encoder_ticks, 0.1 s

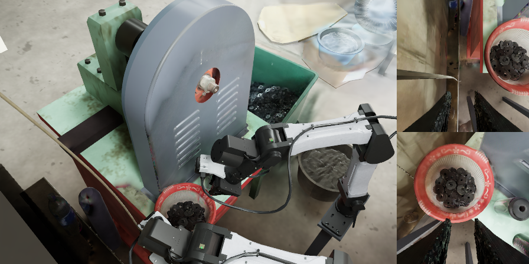R joints 48 100 91 -50 5 8, 306 96 189, 40 31 -86, 62 -79 -1, 29. L joints 25 70 65 -57 12 21, 281 311 195, 51 0 -86, 0 -100 1, 29. Camera 24 464 1006, 43 -46 -78, -73 -68 0
2590,3188,3081,1475,2101,2138,29,2331,2846,2790,1404,2189,2286,29

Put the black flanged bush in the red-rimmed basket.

done
